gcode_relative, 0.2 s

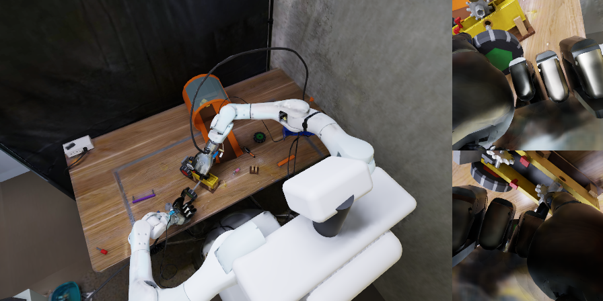R 464 103 100, -2 -11 -99, 23 -97 10, 0, tips 41 -153 235, 40 -158 235, 32 -137 143, 51 -142 133, 63 -143 118. L 411 209 71, 44 -90 1, -30 -16 -94, 69, tips -50 128 237, -52 210 237, -17 148 143, 1 156 132, 19 160 122. Camera -127 333 1249, 48 -28 -83, -50 -86 0

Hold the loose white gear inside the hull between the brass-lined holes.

T1 G91 G1 X-0.3 Y-0.2 Z-0.9 A-0.1 B-0.2 C0.1 S0.0
T2 G91 G1 X0.0 Y0.0 Z0.0 A0.0 B0.0 C0.0 S27.2
